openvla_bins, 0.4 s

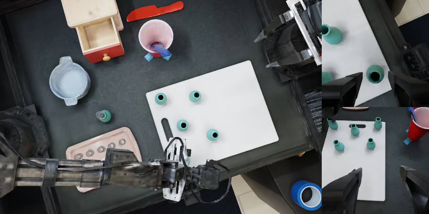R 245 -130 547, -70 35 62, -39 -92 8, 61. L 71 163 669, 39 12 91, -11 99 -9, 43. Camera 753, 0 -9 -100

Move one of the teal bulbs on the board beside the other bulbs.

128 128 128 128 128 128 255 128 128 129 128 127 128 181
